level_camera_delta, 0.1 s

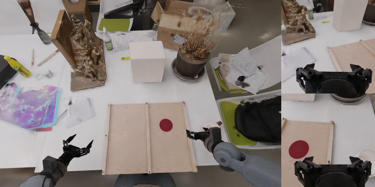R 311 883 217, -8 82 57, 99 2 12, 102. L -316 800 153, 25 58 77, 95 -1 -30, 102. Camera 1000, -1 89 46, 100 2 0

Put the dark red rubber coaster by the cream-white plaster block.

R466514503504493501500
